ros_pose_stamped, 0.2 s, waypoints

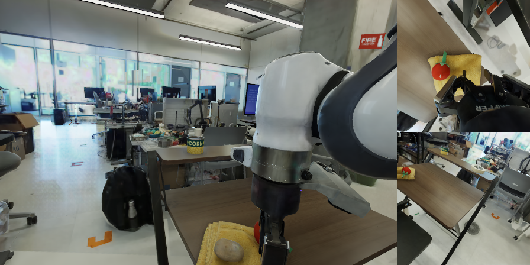R 471 268 53, -1 0 -100, -78 62 1, 58. Camera 252 505 335, 90 -39 -18, -38 -92 6
pose: {position: {x: 0.4713, y: 0.2684, z: 0.0534}, orientation: {x: 0.435, y: -0.901, z: -0.001, w: 0.004}}
gripper: {position: 0.0584}

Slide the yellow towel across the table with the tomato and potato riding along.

pose: {position: {x: 0.4755, y: 0.2724, z: 0.0423}, orientation: {x: 0.443, y: -0.896, z: -0.001, w: 0.005}}
gripper: {position: 0.0150}
